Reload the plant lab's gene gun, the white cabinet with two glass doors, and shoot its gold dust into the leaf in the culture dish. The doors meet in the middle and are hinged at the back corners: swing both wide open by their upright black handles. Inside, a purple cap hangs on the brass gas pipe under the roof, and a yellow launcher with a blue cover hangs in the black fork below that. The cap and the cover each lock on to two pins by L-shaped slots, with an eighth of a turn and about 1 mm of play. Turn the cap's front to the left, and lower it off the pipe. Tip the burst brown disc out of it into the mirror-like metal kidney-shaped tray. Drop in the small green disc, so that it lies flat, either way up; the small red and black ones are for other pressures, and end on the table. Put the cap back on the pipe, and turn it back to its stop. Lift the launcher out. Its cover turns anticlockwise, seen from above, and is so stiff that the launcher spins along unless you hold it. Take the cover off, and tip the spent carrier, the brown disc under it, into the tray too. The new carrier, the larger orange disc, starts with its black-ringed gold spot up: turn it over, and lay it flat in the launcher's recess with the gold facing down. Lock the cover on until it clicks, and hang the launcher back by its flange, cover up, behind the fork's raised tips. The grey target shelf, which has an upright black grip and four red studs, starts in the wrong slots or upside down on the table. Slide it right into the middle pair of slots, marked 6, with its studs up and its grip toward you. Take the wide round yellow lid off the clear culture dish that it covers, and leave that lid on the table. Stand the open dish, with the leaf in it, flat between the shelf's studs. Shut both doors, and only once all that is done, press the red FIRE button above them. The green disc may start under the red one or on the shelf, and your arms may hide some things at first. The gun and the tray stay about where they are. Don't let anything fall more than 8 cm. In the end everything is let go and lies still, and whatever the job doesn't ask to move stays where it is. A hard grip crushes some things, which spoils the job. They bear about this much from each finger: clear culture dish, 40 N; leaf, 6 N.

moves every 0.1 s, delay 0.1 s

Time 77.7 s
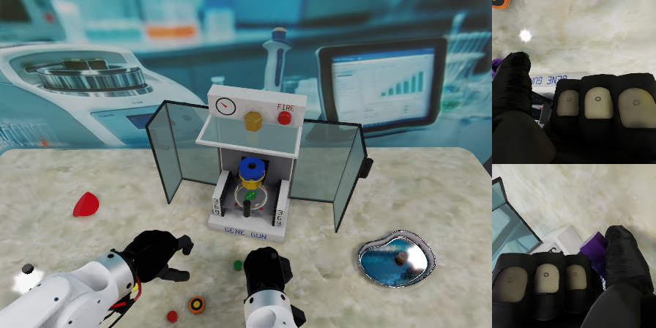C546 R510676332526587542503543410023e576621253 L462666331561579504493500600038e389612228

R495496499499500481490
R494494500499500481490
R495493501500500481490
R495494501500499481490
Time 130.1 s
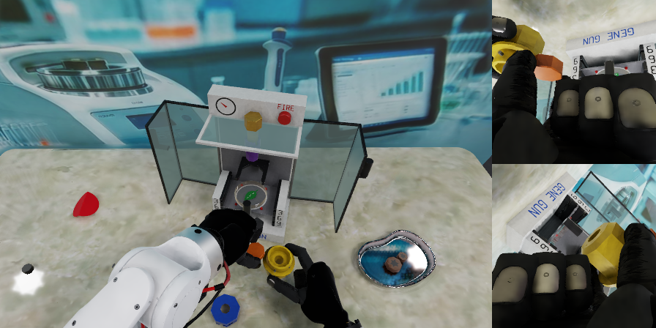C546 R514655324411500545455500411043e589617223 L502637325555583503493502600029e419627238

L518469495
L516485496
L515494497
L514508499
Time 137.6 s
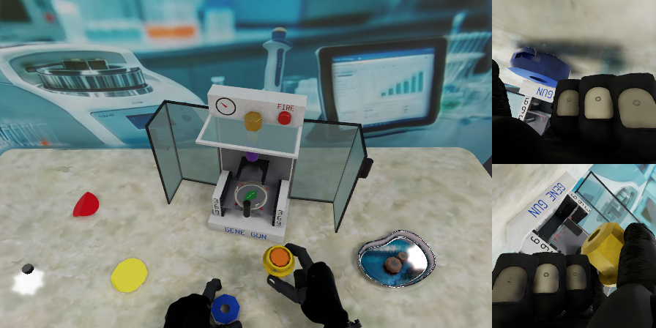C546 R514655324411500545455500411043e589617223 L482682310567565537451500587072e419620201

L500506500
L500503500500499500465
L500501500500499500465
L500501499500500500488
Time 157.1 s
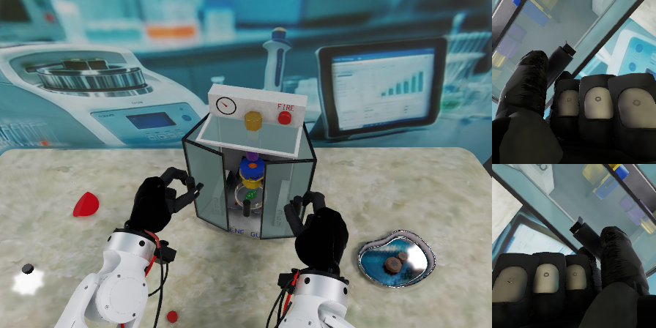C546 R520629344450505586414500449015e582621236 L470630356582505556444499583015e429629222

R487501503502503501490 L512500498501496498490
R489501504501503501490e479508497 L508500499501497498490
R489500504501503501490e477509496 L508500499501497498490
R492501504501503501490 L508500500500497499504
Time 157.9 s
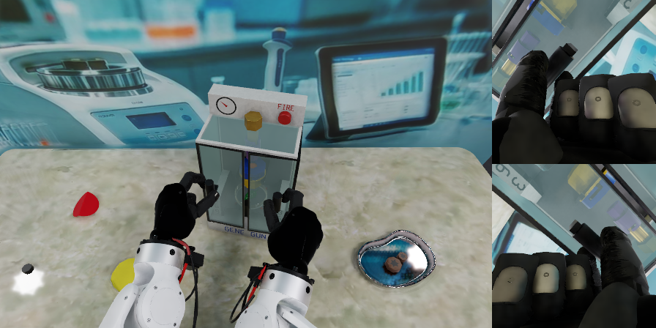C546 R512629346456500590410500456015e567627237 L478630355578501563437499578015e438629220

R494501503501501500490e483504493 L504500500501498499500
R499501501500502501527 L504500500501499499528
R500500501500501501527 L503500500500500499528
R500500501500500500516 L502499500500501499513
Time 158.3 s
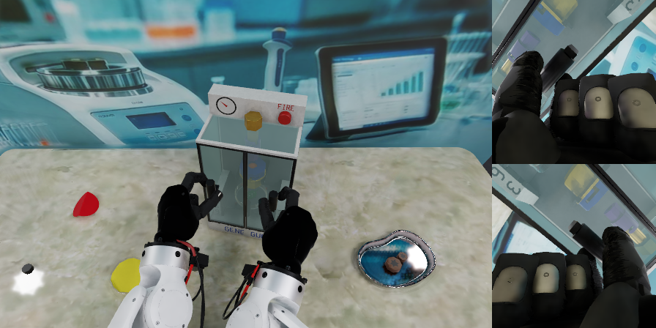C546 R510629347457499590410500457033e563628236 L480630355577500564436500577034e439629220

L499499501
L498499501
L498499501
hold
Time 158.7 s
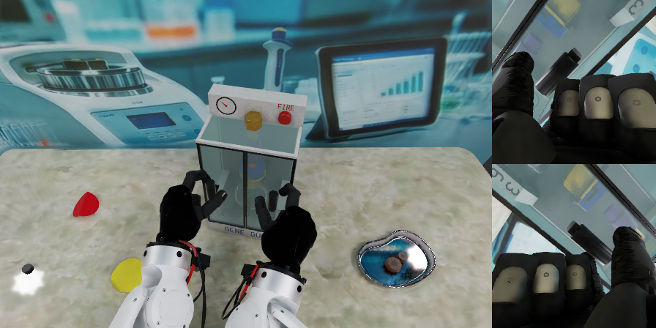C546 R510629347457499590410500457034e563628235 L480630355577500564436500577035e439629220

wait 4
R502500496 L496500497
R504500491 L492500494
R509499482 L484501486
R512498476 L478501480
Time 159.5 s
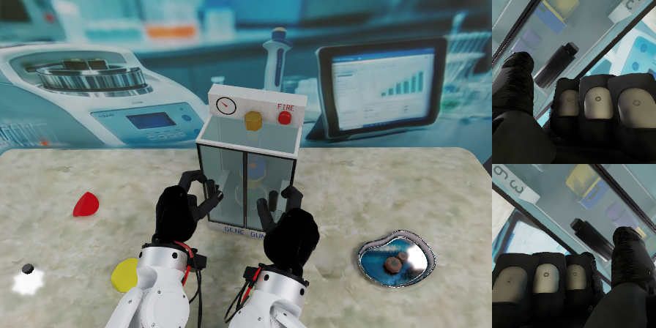C546 R512629344457499590410500457034e566628233 L476629352577499564436500577035e437628216

R516492480499499500500e515495475 L472502471499497501517
R519486486498499499500e518494479 L469501464499495501517
R528475495497499499510 L473501465499495500520
R532467502496497499510 L477500470500496500514
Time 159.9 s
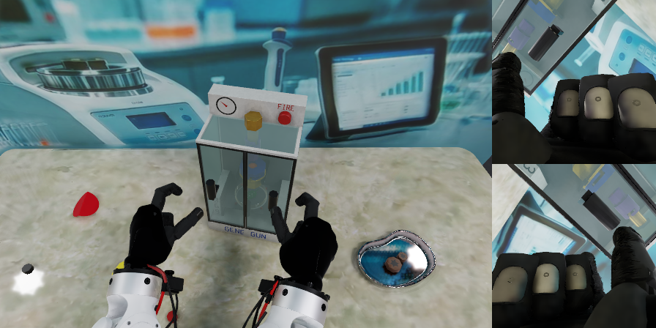C546 R520624338456504590410500456039e574625227 L465630340574500568432500574057e433624205

R534459506497497498511 L486500479500497500510
R532459508497497497507 L491501486499498501506
R524465514497496498509 L496500493
R517470520497496498508 L498500498
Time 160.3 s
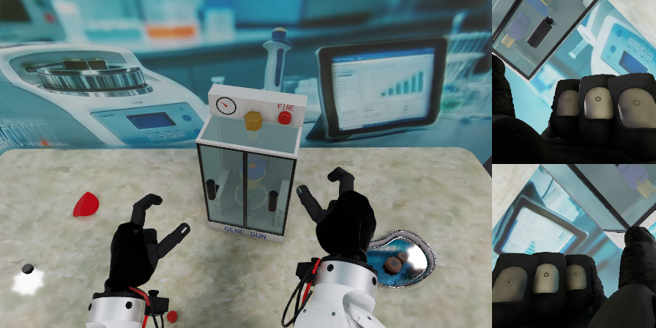C546 R532611342451511586413500451052e587619229 L460629334572500570430500572068e431621198

R505478529497497497510
R497484537497497497508
R488493544497497497510
R482499548497497497507
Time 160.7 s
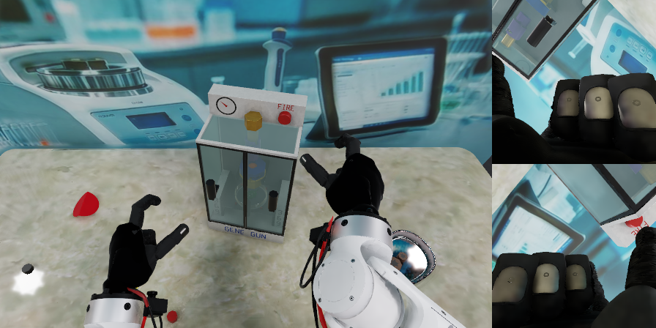C546 R532605356448518583415500447065e589617241 L460629334572500570430500572068e431621198

R481502542497497498507
R484501535497498498505
R489501523
R492500514499499499500e490502511
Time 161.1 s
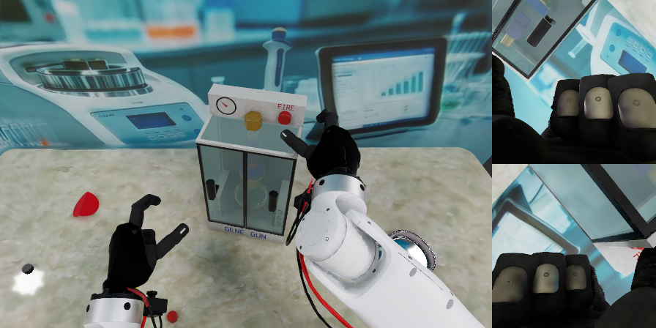C546 R526606371446523581417500444071e584617253 L460629334572501570430500572068e431621198

R495501506
R499500502
hold
hold
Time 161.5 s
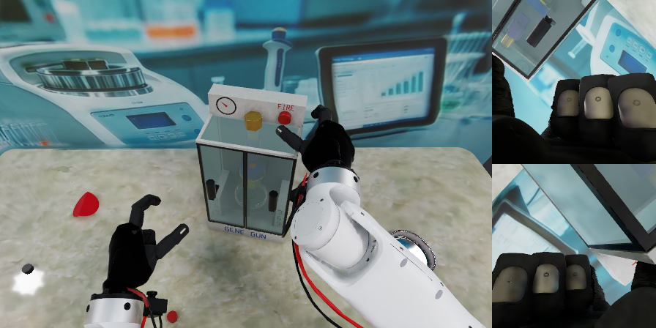C546 R525606372445524580417501444071e582617256 L460629334572501570430500572068e431621198

hold
R500499503
R502499506
R503498509
R503498509
R502498508
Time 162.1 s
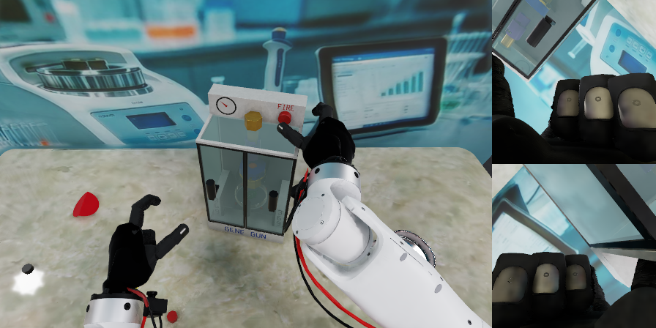C546 R526606375445524580417501444071e582617257 L460629334572501570430500572068e431621198

R501498505
R501499505
R501499505
R501499505
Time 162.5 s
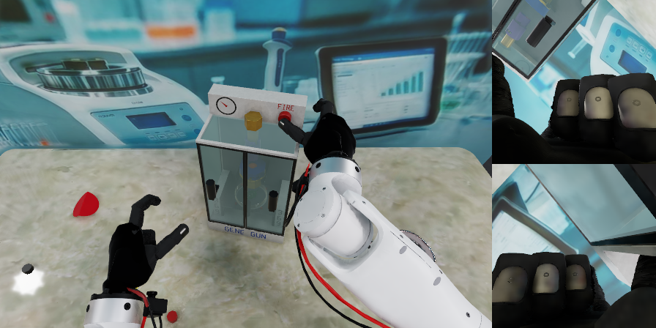C546 R527606377445524580417501444071e582616259 L460629334572501570430500572068e431621198

R501499505
R500499503
hold
hold
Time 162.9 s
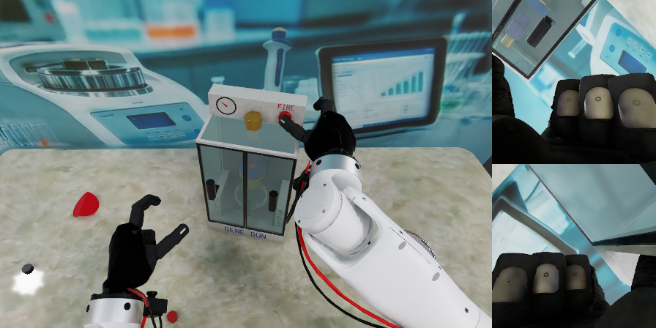C546 R527606378445524580417501444071e582616259 L460629334572501570430500572068e431621198

hold
R500499501500499501500
R500499502
R501499502
R501499501
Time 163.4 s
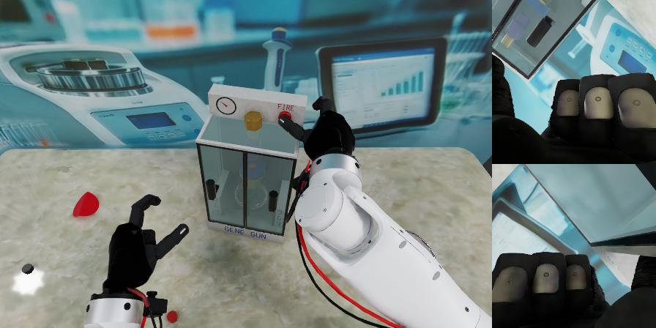C546 R526606379444524580418500443071e582616259 L460629334572501570430500572068e431621198

R501499501
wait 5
R500499497
R499499493
R498499483
R498500475
R507502470500500500506
R517502469500500500506
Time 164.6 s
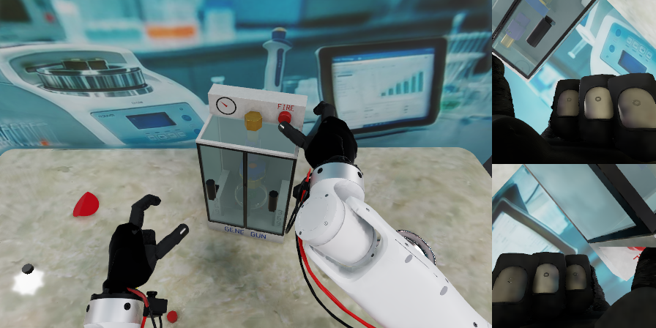C546 R527605370445523580418500443073e586616253 L460629334572501570430500572068e431621198

R528502467
R532501465
R529502469
R523502474
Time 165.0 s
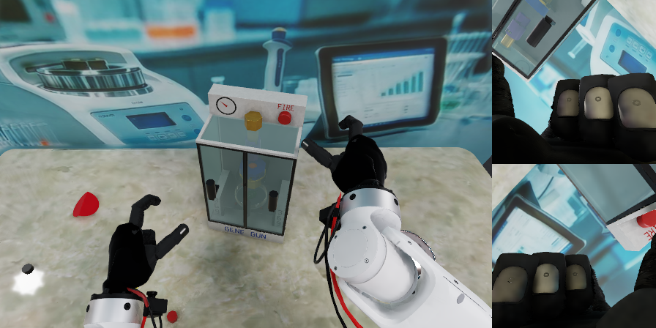C546 R539605358445523580418500443076e595613240 L460629334572501570430500572068e431621198

R515502482499499500516
R510501488500500500516
R504501494500500500507e501500490
R500502497
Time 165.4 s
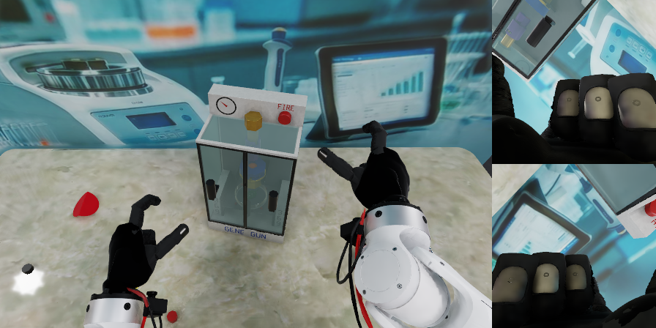C546 R543605353445524580418501443091e599610233 L460629334572501570430500572068e431621198

R499501498
hold
hold
hold
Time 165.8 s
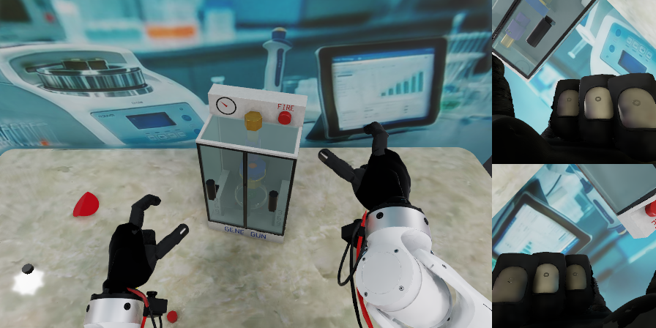C546 R543605352445524580418500443091e599610232 L460629334572501570430500572068e431621198

hold
hold
hold
hold
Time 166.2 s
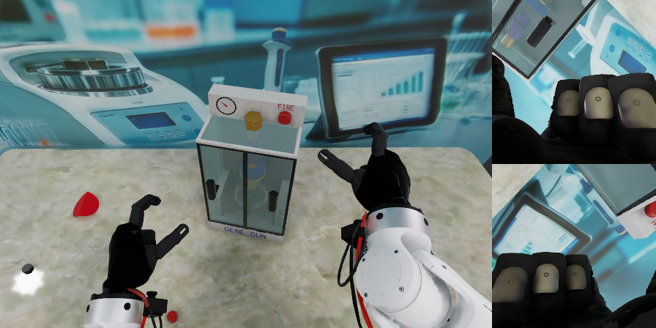C546 R543606352445524580418500443091e599610232 L460629334572501570430500572068e431621198

hold
hold
hold
hold
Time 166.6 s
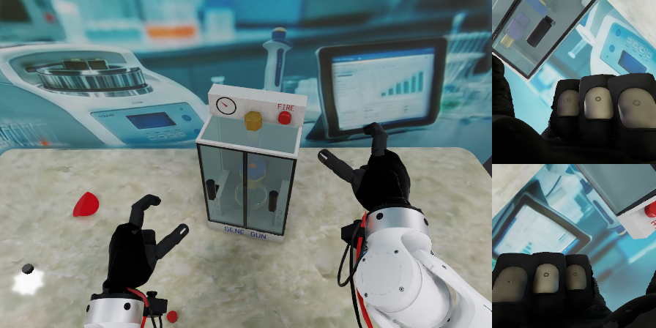C546 R543606352445524580418500443091e599610232 L460629334572501570430500572068e431621198

hold
hold
hold
hold
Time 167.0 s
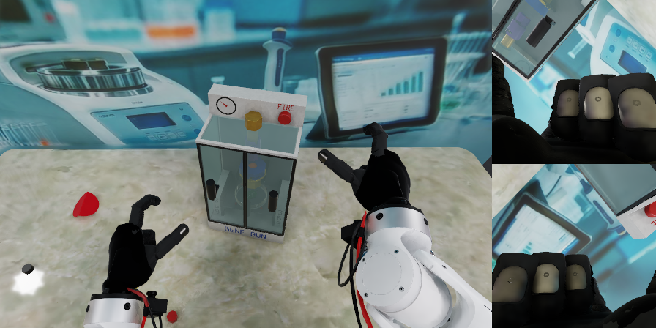C546 R543606352445524580418500443091e599610232 L460629334572501570430500572068e431621198

done
